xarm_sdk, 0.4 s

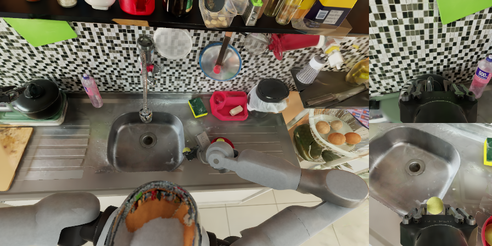R 385 -28 184, 31 36 -88, 72 -69 -3, 34. L 395 707 367, 85 9 -53, 10 -99 0, 40. Camera -2 -3 1113, 50 2 -87, 23 -97 11
right.set_servo_cartesian([385.1, -28.0, 183.6, -178.1, -28.5, 45.6])
right.set_gripper_position(282)
left.set_servo_cartesian([394.9, 707.3, 366.6, 179.7, -58.2, 6.2])
left.set_gripper_position(335)

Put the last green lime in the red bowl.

right.set_servo_cartesian([411.4, -147.9, 198.3, -184.0, -26.7, 38.5])
right.set_gripper_position(0)
left.set_servo_cartesian([395.0, 707.4, 366.6, 179.7, -58.2, 6.2])
left.set_gripper_position(333)
